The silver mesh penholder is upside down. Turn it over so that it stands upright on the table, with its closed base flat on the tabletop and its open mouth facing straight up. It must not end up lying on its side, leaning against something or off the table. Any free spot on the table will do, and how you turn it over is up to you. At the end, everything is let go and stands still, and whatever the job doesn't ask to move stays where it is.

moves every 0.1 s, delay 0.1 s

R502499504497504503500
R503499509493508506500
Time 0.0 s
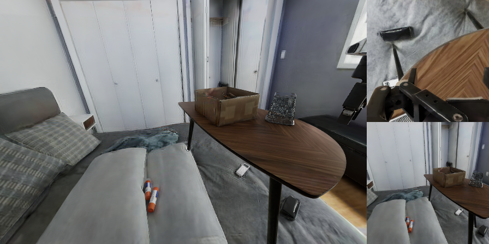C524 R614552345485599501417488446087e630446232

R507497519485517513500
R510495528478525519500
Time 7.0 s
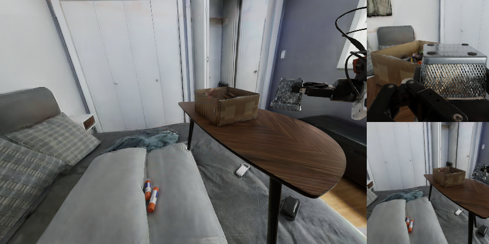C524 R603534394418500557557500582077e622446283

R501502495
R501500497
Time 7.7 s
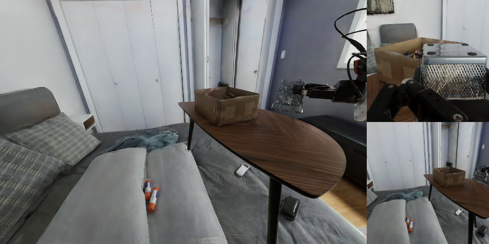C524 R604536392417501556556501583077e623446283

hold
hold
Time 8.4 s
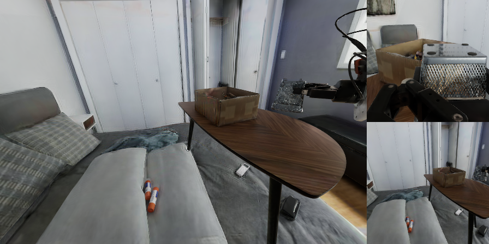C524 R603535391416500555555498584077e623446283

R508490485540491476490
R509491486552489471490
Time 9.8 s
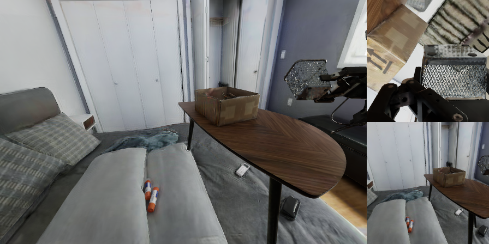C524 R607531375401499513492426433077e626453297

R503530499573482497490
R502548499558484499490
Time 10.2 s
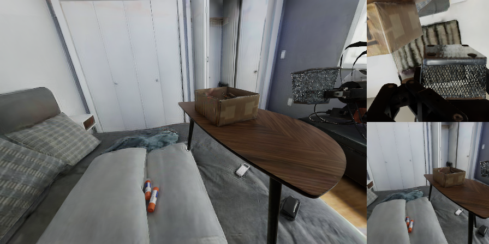C524 R608539372400500497503482402077e627459306

R501560504515493502490
R502547506508495502490
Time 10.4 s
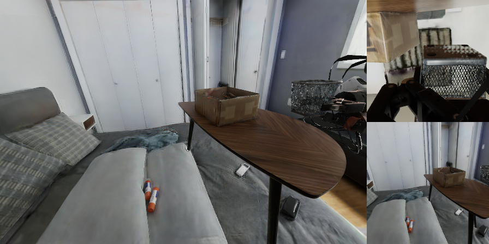C524 R608548371400501494506494400077e628464311

R502537506506496501490
R502522507505497501490
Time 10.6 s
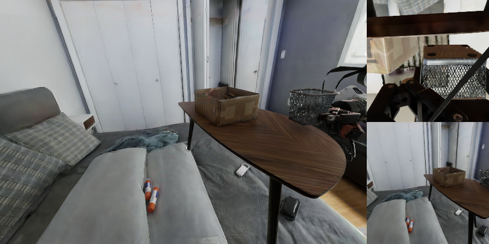C524 R608555371400500492508496400077e629468315

R501513507504497500490e507513510
R501507507504497500490e506509506
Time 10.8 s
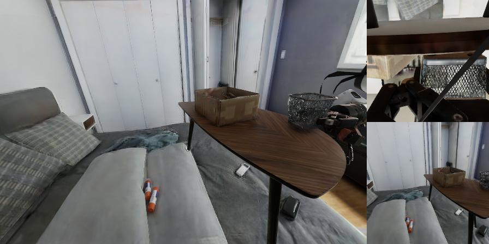C524 R608558371400500492508496400077e629470317

R501505506504498500490
R500506507504498500490
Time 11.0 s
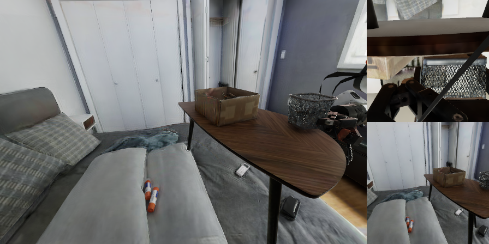C524 R608558371400499491509497400077e630470317

R499507506504498500490
R499507505503498500490
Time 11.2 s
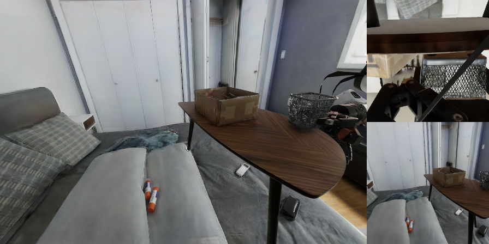C524 R608558372400499491509498400077e630470317

R499507503
R500506502
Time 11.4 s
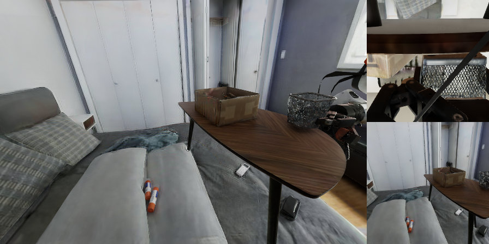C524 R608558373401499490510499401077e631471318

R501504501
hold
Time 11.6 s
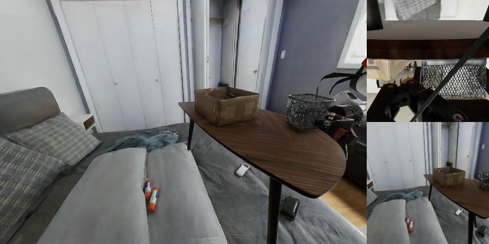C524 R608559373401500489511500401077e631472319

hold
R500497500
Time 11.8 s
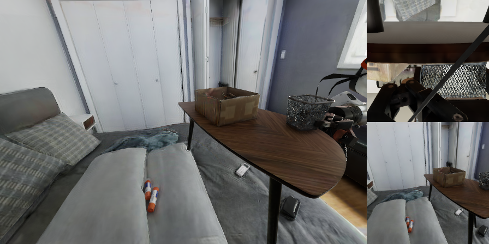C524 R608560373401500489511500401077e631473319

R500497499
R499497499
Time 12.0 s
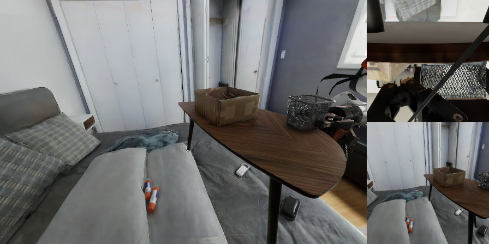C524 R608560373401500489511500401077e631473319

R499497499
R499497499
R499497499
R499497499
R499497499500500500514
R499498499500500500510
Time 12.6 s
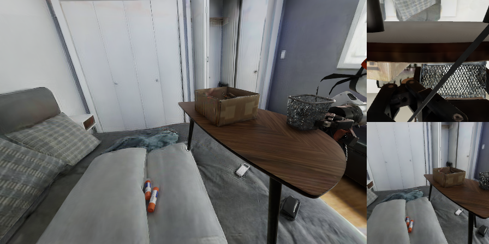C524 R608560373401500489511500401077e631473319

R499498499500501500510
hold
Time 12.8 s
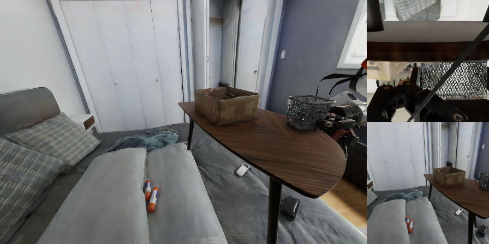C524 R608560373401499489511500401086e631473319

hold
hold
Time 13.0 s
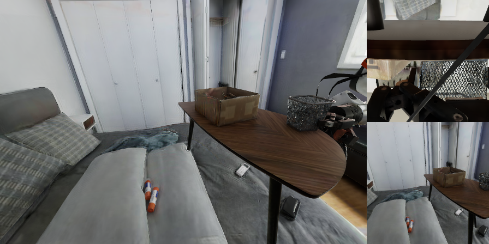C524 R608559373401499489511500401087e631472319

hold
hold
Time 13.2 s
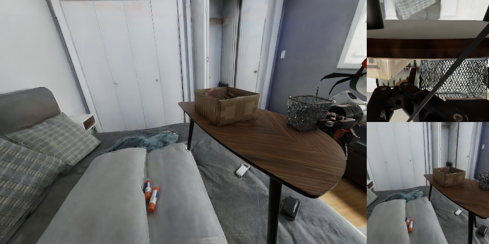C524 R608559373401499489511500401087e631472319

hold
hold
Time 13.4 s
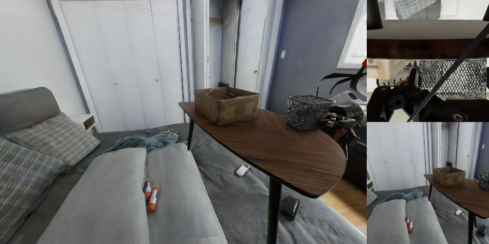C524 R608559373401499489511500401087e631472319

R500501502
R509501503
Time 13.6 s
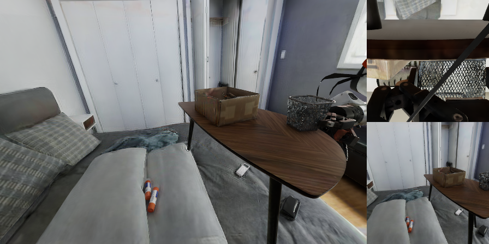C524 R608559372401499489511500401087e631472319

R517502504
R535498506
R551495508
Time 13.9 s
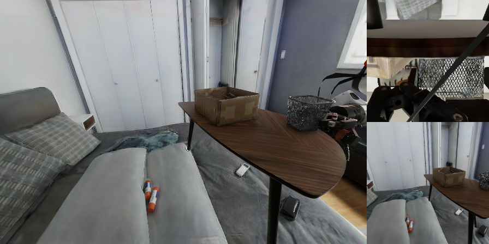C524 R610559373400499491509500400087e632472318

R556482508
R556471507499497500500e531510498
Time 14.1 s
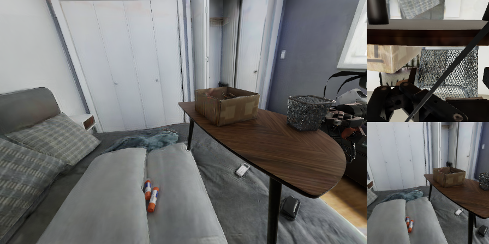C524 R616557373400500493507501400087e634472318

R540471506498496501500e524506496
R525472505498495501500
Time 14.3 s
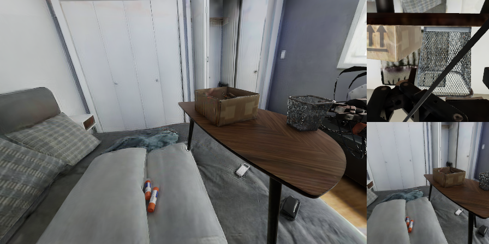C524 R625553374400501494506502400087e638472317

R511481503498495501500
R502490501498495501500
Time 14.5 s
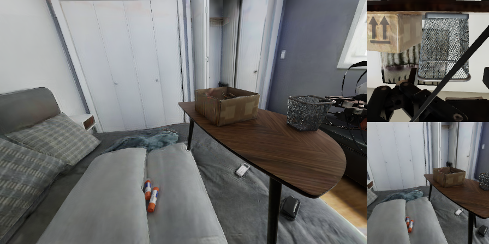C524 R629549375400501494506502400087e640472315

R499496500498495501500
R499499500497496501500
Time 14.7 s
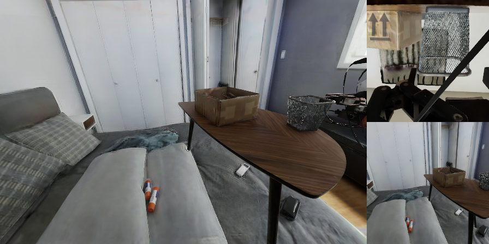C524 R629547375400501493507502400087e640471315

R500499500497496501500
R501499500498497501500
